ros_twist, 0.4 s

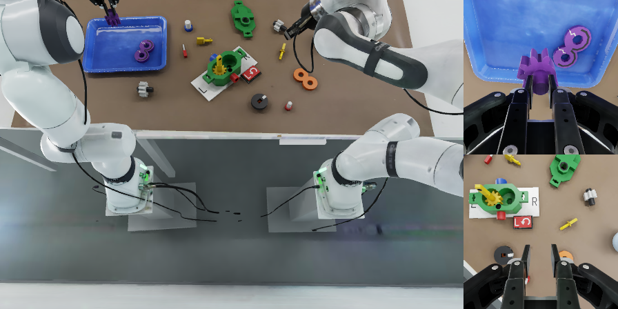R 367 -177 263, 30 29 -91, 66 -75 -2, 30. L 513 442 189, -25 -2 -97, 15 -99 -1, 20. Camera -281 14 1001, 31 -1 -95, 1 -100 1

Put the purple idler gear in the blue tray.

right_twist: {linear: {x: 0.000, y: 0.000, z: 0.000}, angular: {x: 0.00, y: 0.00, z: 0.00}}
right_gripper: {position: 0.031}
left_twist: {linear: {x: 0.008, y: 0.032, z: -0.108}, angular: {x: -0.01, y: 0.00, z: -0.01}}
left_gripper: {position: 0.000}
